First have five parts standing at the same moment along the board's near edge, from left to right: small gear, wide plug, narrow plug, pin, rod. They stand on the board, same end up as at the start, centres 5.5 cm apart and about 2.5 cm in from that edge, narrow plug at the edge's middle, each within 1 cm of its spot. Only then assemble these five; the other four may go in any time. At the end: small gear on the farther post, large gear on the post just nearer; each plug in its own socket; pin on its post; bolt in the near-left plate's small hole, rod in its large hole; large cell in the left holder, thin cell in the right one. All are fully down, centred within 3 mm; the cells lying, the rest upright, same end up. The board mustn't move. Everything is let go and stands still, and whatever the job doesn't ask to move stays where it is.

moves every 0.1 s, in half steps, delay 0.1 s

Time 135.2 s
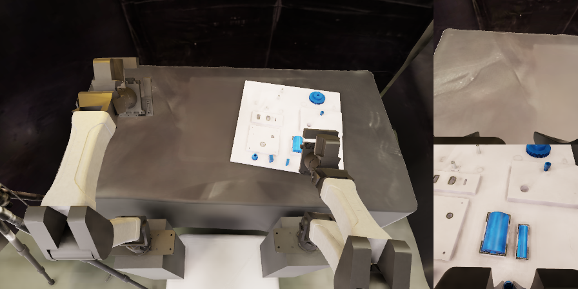C559 R572699351504572570600500495010 L439654372497568573600502502073

R500500498500500500491
R500500498500500500491
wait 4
R500490498
R498480500
R498468498
R498456500
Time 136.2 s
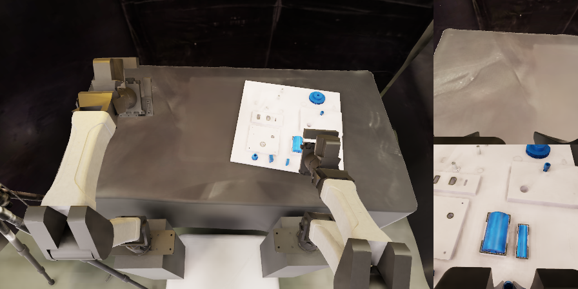C559 R572699351504572570600500495010 L439654372497568573600502502073

R493430518502498502491
R486412531506496502491
R473408561508494504491
R459418580506492504491
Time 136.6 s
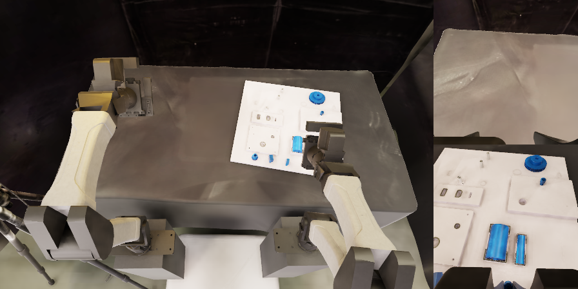C559 R571689354503569572600500496010 L439654372497568573600502502073

R455446586502494504491
R459462584504496504491
R465466582508500504491
R467466590512500505491
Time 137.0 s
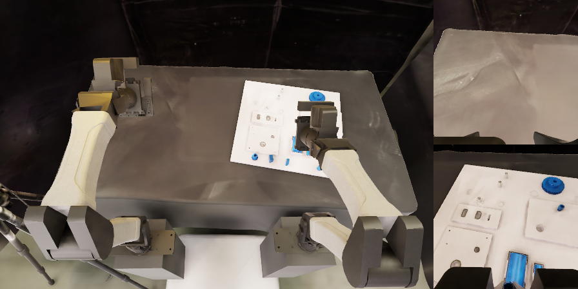C559 R564683366496570571600502504010 L439654372497568573600502502073

R464464600516500503491
R464466602518500503491
R464470604518500503491
R464474606518500505491
